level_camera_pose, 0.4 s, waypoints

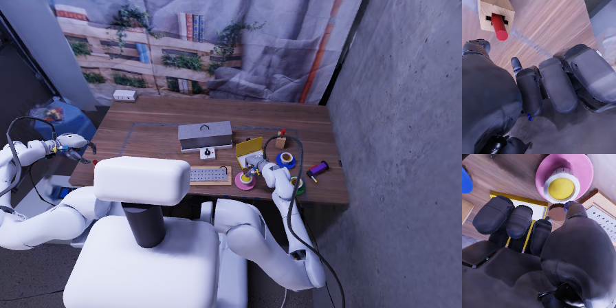R 80 1001 648, -17 99 4, -12 2 -99, 31, tips -51 -144 240, -47 -184 239, -19 -135 144, 4 -133 147, 21 -137 140. L -682 931 686, -8 100 5, 17 -3 98, 39, tips -83 142 217, -83 191 217, -35 142 114, -14 142 109, 7 145 107. Camera 1100, 0 80 60, 100 0 0
R520750412483599504488502401031t500500500i500500500m500500500r500500500l500500500 L330733421492600505517497598039t500500500i500500500m500500500r500500500l500500500

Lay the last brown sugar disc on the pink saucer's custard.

R521759411483599503487500401000 L330733421492600505517497598040i500499500
